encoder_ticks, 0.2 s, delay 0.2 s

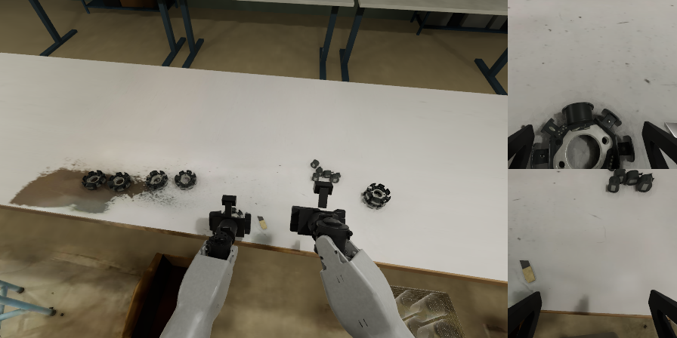R joints 9 -10 23 119 -49 -54 -59, 479 -104 193, 64 -6 -77, -11 -99 -1, 89. L joints -9 8 -15 -93 13 29 -11, 558 137 41, 79 -8 -60, -9 -100 1, 89. Torso joints -110. Base. Head 0 53. Camera 158 58 836, 60 1 -80, 1 -100 -1
2152,1940,2305,3406,1491,1432,1377,89,1951,2138,1882,995,2191,2376,1925,89,-110,0,0,2048,2048,2646

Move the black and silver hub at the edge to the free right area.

2148,1927,2352,3369,1561,1470,1464,89,1930,2150,1911,925,2205,2423,1924,90,-110,0,0,2048,2048,2646
